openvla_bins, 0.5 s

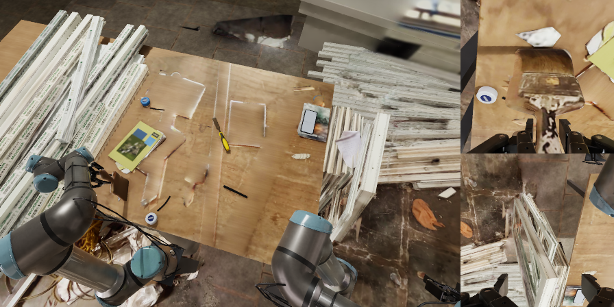R 641 390 741, 12 -5 99, -97 -23 11, 88. L -607 127 1210, 64 28 72, -7 -91 42, 35. Camera 1358, 0 -43 -90

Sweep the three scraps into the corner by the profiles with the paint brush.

128 128 128 128 128 128 255 105 129 127 128 134 142 0
